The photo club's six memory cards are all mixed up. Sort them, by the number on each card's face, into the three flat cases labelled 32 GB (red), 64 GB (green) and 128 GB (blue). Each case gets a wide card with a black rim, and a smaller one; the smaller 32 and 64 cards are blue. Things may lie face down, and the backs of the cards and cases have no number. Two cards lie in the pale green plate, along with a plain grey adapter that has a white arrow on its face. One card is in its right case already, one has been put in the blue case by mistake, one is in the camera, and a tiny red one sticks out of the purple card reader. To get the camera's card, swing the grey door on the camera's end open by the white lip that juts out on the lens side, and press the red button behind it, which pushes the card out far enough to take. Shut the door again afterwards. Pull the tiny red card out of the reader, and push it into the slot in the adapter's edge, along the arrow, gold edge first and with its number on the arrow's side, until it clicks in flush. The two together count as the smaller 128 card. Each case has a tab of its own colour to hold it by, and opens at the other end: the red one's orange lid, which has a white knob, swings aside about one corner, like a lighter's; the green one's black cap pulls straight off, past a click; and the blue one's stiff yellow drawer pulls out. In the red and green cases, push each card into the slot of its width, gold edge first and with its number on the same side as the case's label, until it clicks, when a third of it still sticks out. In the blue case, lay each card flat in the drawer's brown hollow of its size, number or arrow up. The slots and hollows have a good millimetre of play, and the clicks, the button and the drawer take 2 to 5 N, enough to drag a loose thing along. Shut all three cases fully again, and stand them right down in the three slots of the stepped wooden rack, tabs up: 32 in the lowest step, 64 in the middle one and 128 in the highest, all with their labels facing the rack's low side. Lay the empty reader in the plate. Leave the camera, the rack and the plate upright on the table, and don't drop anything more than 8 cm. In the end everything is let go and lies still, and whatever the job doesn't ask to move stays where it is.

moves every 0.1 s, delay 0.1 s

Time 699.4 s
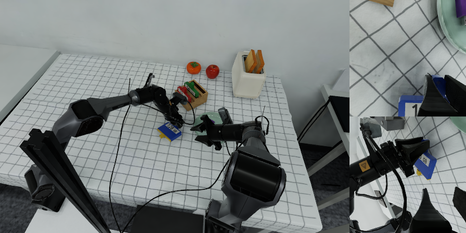C552 R522658356431561538544578456038 L509681380544590496561467428020

R481502506 L493484490482496484490
R481502505 L493484490482496484490
R481503505 L495486491487497487490
R482505504 L496487491490499491490
R485508504 L499489493495500494490
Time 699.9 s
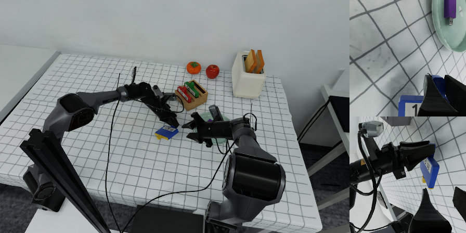C552 R514658359431561539545578457038 L506678379561577482558441443020

R488510504 L500490493498501497490
R491512503 L501491494
R494511501 L501492495
R495511500 L501492495
R495511501 L501492495
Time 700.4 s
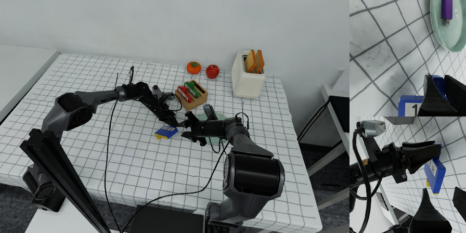C552 R510659361431561540544578456038 L506677379562576482557440444020

R495511501 L501493495
R495511501 L500496495
R496510500 L500499496
R497509499 L500500497
R499508498
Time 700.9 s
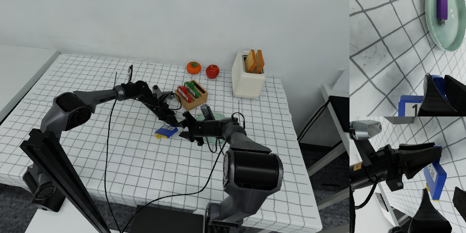C552 R508661362431561540544578456038 L506675378563576481556440444020

R500507497
R500507497
R500507497
R500507497
R500505497
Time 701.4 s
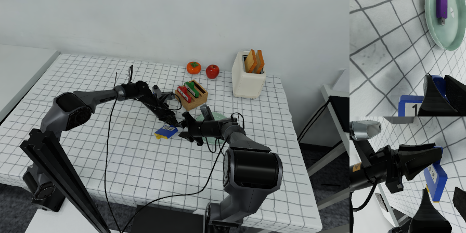C552 R508662362431561539544578455038 L506676378562576481556440444020

R500503498
hold
hold
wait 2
R498505503500500502500
R497509506500500504500
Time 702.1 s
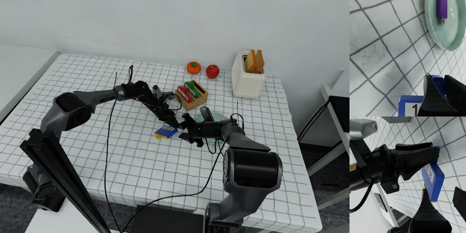C552 R508664362431561539543578455038 L506676378562576481556440443020

R494512508500500505500
R492511508500499504500
R493506506500499503500
R493504504
R493502505
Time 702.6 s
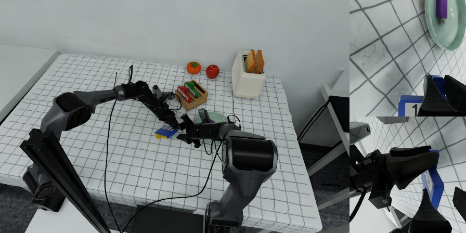C552 R505668364428559538540579454038 L506676378562576481556440443020

R493502505
R493502506
R493502506
R493502507
R496501506
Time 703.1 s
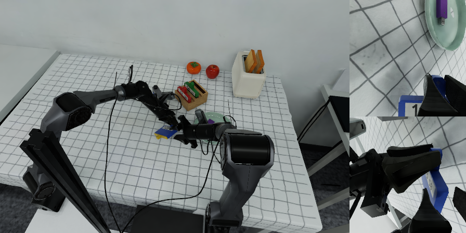C552 R503671365428559537540579453038 L506676378562576481556440443020

R498499505
R499496505
R499496504
R500496504
R500497504501500500462
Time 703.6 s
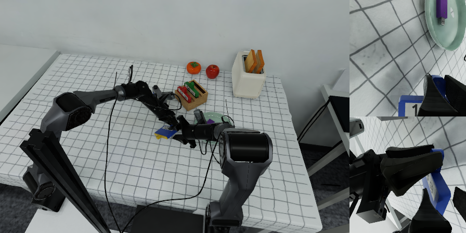C552 R502671366428559538540579454030 L506676378562576481556440443020

R500497502501500500462
R500499501500500500477
R500500500500500500486
R500500500500500500486
R500500500500500500486
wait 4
L500500500500500500515
L500500500500500500515
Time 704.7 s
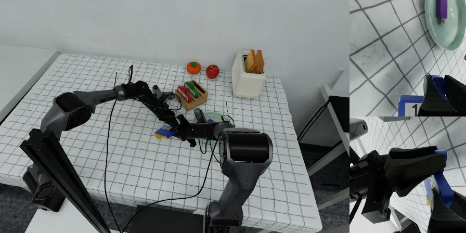C552 R502670366428558538540579454014 L506676378562576481556440443021

L500500500500500500513
hold
L500502500
L500502500
L500502500
L492493502
L484484505
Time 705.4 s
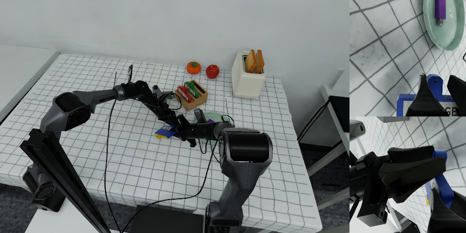C552 R502671366429559538540579454014 L505674377563575480555439443034

L480482505
L478485507502500502500
L474493506505499504500
L469499506508499506500
R506499495 L461502507512498507500
